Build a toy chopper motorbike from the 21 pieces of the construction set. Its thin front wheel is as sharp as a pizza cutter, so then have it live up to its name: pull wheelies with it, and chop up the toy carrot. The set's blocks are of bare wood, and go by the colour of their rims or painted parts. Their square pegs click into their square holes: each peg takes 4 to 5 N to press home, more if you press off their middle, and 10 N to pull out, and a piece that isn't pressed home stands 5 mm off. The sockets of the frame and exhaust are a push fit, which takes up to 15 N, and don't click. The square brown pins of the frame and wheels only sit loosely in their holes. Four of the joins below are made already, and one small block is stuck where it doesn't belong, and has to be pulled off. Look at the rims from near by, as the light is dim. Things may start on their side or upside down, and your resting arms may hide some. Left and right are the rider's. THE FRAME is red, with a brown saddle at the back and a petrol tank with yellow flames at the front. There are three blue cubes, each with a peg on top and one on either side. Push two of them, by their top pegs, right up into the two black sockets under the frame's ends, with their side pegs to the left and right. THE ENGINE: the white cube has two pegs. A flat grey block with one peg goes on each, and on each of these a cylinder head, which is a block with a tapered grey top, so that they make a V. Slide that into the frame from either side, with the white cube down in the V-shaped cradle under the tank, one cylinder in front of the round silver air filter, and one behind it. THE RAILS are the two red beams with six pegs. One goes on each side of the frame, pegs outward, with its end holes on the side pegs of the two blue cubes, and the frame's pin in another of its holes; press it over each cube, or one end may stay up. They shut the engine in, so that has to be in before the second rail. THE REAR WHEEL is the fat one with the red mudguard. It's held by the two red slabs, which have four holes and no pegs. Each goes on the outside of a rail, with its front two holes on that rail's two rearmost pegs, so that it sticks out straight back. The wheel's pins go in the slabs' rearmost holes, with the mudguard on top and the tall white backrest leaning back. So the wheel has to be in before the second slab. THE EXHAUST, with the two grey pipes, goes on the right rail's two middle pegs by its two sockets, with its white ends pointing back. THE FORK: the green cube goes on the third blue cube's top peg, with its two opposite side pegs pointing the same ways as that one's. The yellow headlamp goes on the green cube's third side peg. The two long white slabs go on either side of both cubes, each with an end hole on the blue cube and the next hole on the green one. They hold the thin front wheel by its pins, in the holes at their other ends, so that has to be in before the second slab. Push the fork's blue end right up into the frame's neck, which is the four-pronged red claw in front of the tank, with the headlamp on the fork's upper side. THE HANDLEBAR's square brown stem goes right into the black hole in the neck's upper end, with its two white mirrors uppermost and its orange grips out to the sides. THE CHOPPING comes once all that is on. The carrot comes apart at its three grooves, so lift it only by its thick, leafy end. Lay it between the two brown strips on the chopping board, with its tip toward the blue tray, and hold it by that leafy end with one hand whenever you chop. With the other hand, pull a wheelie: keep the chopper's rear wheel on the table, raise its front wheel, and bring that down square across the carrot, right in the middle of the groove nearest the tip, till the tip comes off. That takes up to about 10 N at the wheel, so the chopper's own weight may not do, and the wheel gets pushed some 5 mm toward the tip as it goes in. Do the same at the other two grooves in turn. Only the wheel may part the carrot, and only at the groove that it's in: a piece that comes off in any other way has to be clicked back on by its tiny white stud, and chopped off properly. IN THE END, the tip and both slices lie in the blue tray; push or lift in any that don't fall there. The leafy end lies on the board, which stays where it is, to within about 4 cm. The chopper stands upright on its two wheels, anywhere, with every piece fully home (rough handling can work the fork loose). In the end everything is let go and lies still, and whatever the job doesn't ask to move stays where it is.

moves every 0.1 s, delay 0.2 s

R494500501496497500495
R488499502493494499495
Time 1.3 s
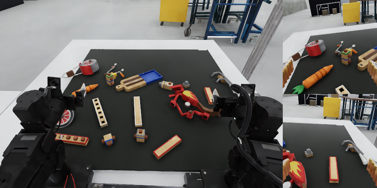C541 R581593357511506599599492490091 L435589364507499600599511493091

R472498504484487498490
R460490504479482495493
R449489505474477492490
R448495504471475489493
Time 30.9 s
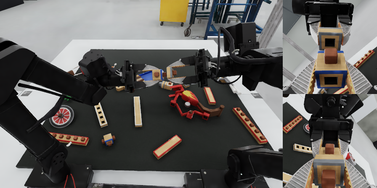C541 R521565346405524518494426567031 L513572350599488490502571430031

R502497497 L496507508496495502490
R501497497 L496507508496495501490
R501497497 L496507508497495501490
R501498497 L496506508497495501490
R501498497 L496506508497495501490
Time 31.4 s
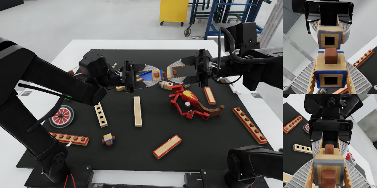C541 R522565346404523518494426567031 L513572351599488490502571429031

R501498498 L495506507497495501490
R501498498 L495506508497495501490
R501498498 L495506508497495501490
R501498498 L496505507497495501490
R501498498 L496506507497495501490
R501498498 L496505507497495501490
R501499498 L496506507497495501490
L496506507497495501490
L496506507497495501490
L496506507497495501490
L496506507497495501490
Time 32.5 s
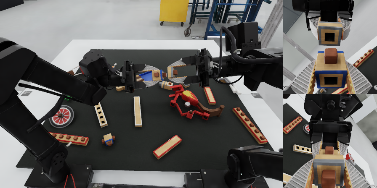C541 R522564346404523518495426567031 L513572351599488491502571429031

L496506506497496501490
L497504504498497501490
L498502502
L499502500
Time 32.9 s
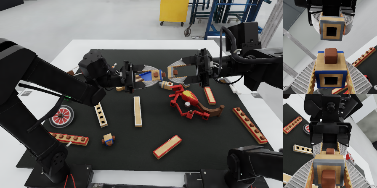C541 R522564346404523518495426567031 L512573352599488494504570429031

L499501500
hold
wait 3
R499493503498501499490 L493501500497497502490
R499485506495503499490 L488501501495494503490
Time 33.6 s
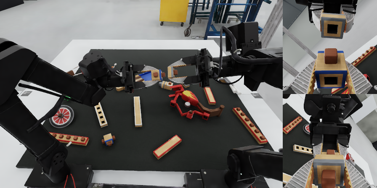C541 R522564346404523518495426567031 L512573353599489495504569428031

R498468515486507496490 L477502503491487506490
R497460523476512494490 L468503505489482508490
R497461531465517490490 L462509507485478511490
R497474534456521487490 L460516509481476513490
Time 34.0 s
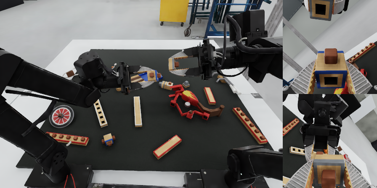C541 R522554347405523519496427568031 L507574353600492504508565424031

R498491535450525485490 L459523509478475515490
R499504534448528483490 L458529509475475516490
R501519533449530481490 L455532509473474517490
R502531534450531480490 L453532508472474518490
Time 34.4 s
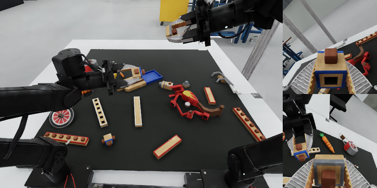C541 R520538360412540525506456590031 L492573355595505532524555420031

R503550535451533478490 L448526508472473519490
R503560535454534477490 L445519506473473519490
R504572534458535475490 L440519503471473520490
R504578535463534475490 L438522499469473520490
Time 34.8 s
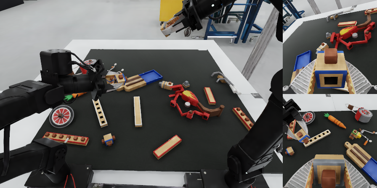C541 R518544372427564523527495596031 L476581360578533554542538417031

R505584533470533475490 L437522496466474520490
R505585533475531476490 L437522495465476519490
R504586531481528477490 L437523494462478518490
R502589534484526478490 L437522492462480517490
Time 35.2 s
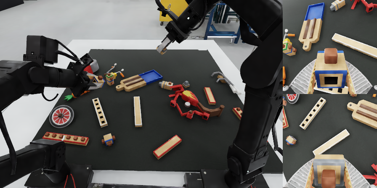C541 R519566380449585515554518582031 L455586363548564560562523425031

R501592535488523479490 L441517490463483515490
R500592535491522480490 L444514490465486514490
R500592532494520480490 L458508489472491510490
R499591531496519481490 L470504489479495507490
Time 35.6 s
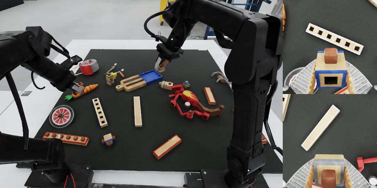C541 R519588386466594508571521567031 L437593364525588540576508436031

R499590529497517482490 L486500489487499503490
R500591526498515483490 L496496492494501501490
R502583521500512485490 L501494496
R503576515501510487490 L503493499
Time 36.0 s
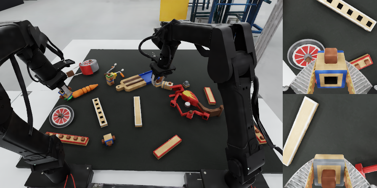C541 R518612393480598504583515554031 L426596362514596522581502442031

R503560510502507489490 L503493500
R502549508502505492490 L503493501
R502539505502503493490 L503492501
R503535502501502493490 L504492501
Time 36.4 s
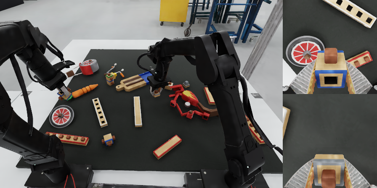C541 R518631397488599504588509546031 L426597361513597521581502441031

R503532500501501493490 L503492501
R504530498500501493490 L503492502
R504527497499501493490 L504492502
R504525496499501493490 L503492502
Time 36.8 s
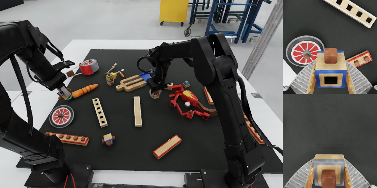C541 R518635399488599506589508545031 L426597361513597520581502441031

R504524496499501493490 L503492502
R504523496499501493490 L504492502
R505523495499501493490 L504492502
R505523495499501493490 L504492502
R505523495499501493490 L503492502
R505522495499501493490 L503492502
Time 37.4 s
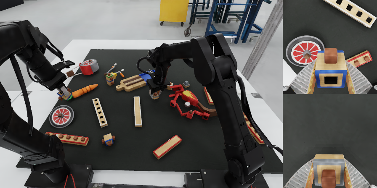C541 R518635399488599506589508545031 L426597361513597520581502441031

R505521495499501493490 L503494501
R505521495499501493490 L504496500
R505521495499501493490 L504496501
R505521495499501493490 L504496501
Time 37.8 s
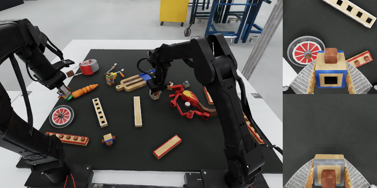C541 R518636399488599506589508545031 L426596362513597521581502441031

R505521495499501493490 L504496501
R505521495499501493490 L504496501
R504519496499501494490 L504496501
R503514498499501495490 L503496501
R503506500 L503497501
R502501501 L503499500
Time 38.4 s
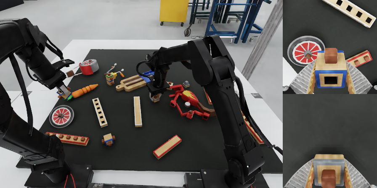C541 R518641398493600505589504545031 L426595362513597521581502441031

L503500500
L503500501
L503500501
L503500501
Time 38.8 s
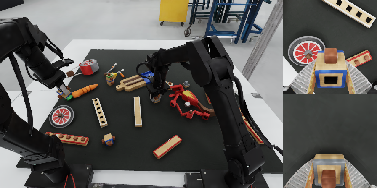C541 R519641398494600505590503544031 L426595362513597521580502440031

L503500501
L503500501
L503500501
L503500501
L502499501
hold
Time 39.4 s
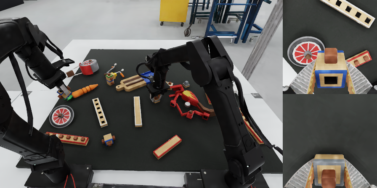C541 R519641398494600505590503544031 L426595362514597521580501440031

hold
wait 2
R500499501500500500518
R500499501500500500518
R500500501500500500516
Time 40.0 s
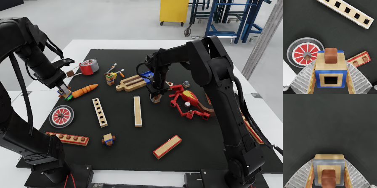C541 R519641398494600505590503544031 L427595362515597521580501440031

R500500501
R500500501
R500499501
R500496500
R500493500
R502481499
R504469497
R514452491500502500500
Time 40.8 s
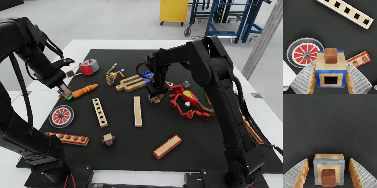C541 R519641398494600505590503544047 L427595362515597521580501440031

R524437486500503500500
R540424481502505501500
R554420477502507501500
R569429477502505501500
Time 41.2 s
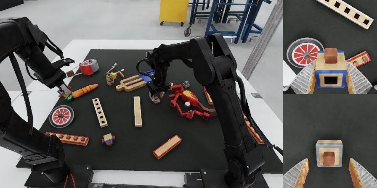C541 R522630395494600505590503543047 L427595362515597521580501440031

R573440480502501502500
R573457492504494502506
R570467503506489503506
R559486522508486503500
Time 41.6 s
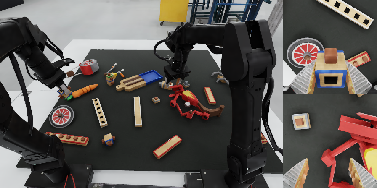C541 R544610394494599512593501536050 L427595362515597521580501440031

R548500536509484504500
R532514553510486504500
R521526568510489504500
R512534570508494504500
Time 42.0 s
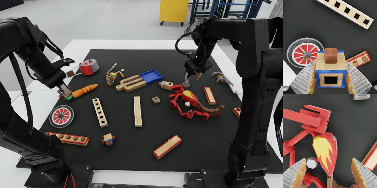C541 R564610402494598516591499542053 L427595362515597521580501440031

R507534566507498504500
R503522551507500504500
R501513538506501504500
R501500522505500504500
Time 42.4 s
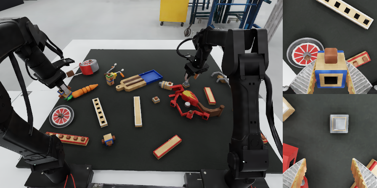C541 R567625422493598519590498544053 L427595362515597521580501440031

R501494515505500504500
R501493508504500504500
R501493507503500504500
R501493506503500504500
